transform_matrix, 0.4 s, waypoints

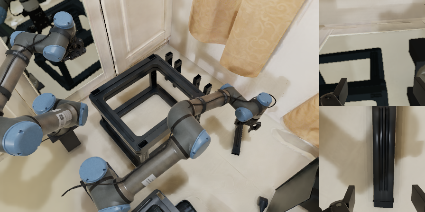R 827 -454 143, -8 4 -100, 54 -84 -8, 68. L 237 327 548, 0 34 -94, -100 0 0, 80. Camera -25 -670 1494, 36 41 -84, 76 -65 0
right matrix: 0.839 0.538 -0.083 0.827 0.542 -0.839 0.039 -0.454 -0.049 -0.077 -0.996 0.143; gripper: 0.068
left matrix: 0.001 -1.000 0.002 0.237 -0.939 0.000 0.344 0.327 -0.344 -0.002 -0.939 0.548; gripper: 0.080

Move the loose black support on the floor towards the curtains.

done
